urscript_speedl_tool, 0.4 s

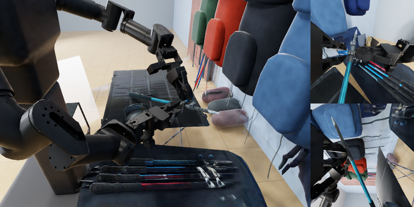R 100 440 637, 74 -1 67, -67 -7 74, 13. L 141 433 683, 40 65 -65, -42 76 49, 18. Camera 627, 0 56 83, 100 0 0

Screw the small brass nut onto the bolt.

speedl(in_tool([-0.001, 0.000, -0.002, -0.01, 0.01, 2.04]), a=5) # right
rq_move(255) # right
speedl(in_tool([0.003, 0.001, 0.001, 0.00, 0.01, 0.00]), a=5) # left
rq_move(255) # left
